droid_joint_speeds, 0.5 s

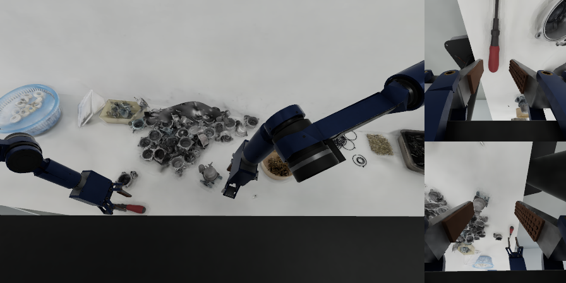R joints -2 70 -117 -107 -65 40, 240 -47 201, 6 20 -98, -97 25 -1, 63. L joints 49 20 -115 91 -26 57, 211 307 59, -5 -37 -93, 99 -14 0, 43. Torso joints 179. Base. Head 0 58. Camera 24 3 778, 52 0 -85, 0 -100 0

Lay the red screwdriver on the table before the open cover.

[0.00, 0.00, 0.00, 0.00, 0.00, 0.00, 0.16, -0.02, -0.03, -0.03, -0.01, -0.01, 0.00, 0.41, 0.000, 0.000, 0.000, 0.000, 0.00, 0.00]
